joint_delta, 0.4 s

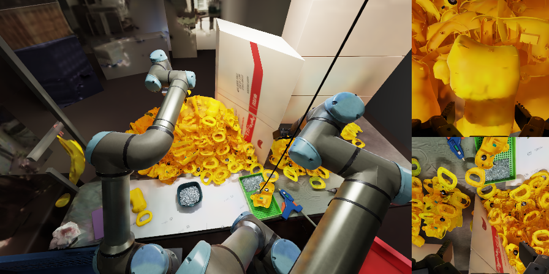R joints 45 -127 110 -96 -71 -40, 376 -301 424, 49 -1 -87, 0 100 -1, 88. L joints 79 -54 46 -97 -99 3, 804 186 328, 21 -18 -96, 26 96 -13, 80. Camera -91 29 943, 69 0 -73, -2 -100 -2

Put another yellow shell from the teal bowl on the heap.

L500495535469500500460
